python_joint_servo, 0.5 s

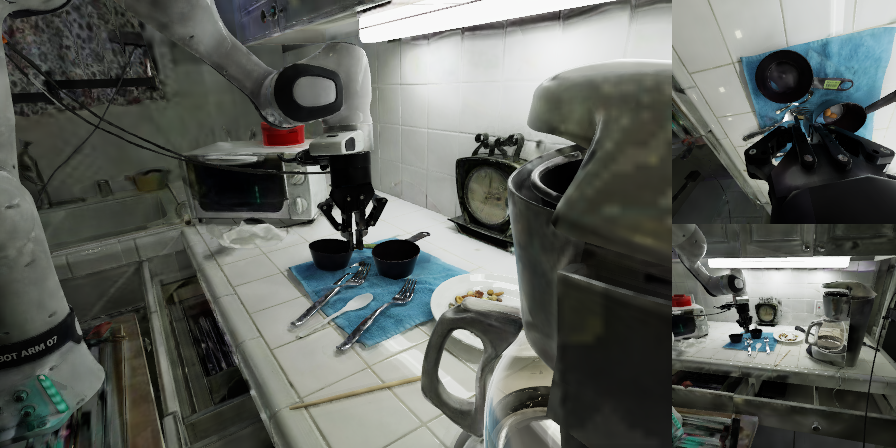R joints 14 9 -26 -123 -5 128 97, 526 -131 71, -8 -12 -99, 97 -25 -5, 15. Camera 162 -696 374, 47 81 -36, 85 -52 -7
arm.servo_j([0.247, 0.163, -0.452, -2.155, -0.089, 2.242, 1.694])
arm.gripper.move(0.015)

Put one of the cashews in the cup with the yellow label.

arm.servo_j([0.280, 0.068, -0.398, -2.274, -0.017, 2.327, 1.684])
arm.gripper.move(0.000)
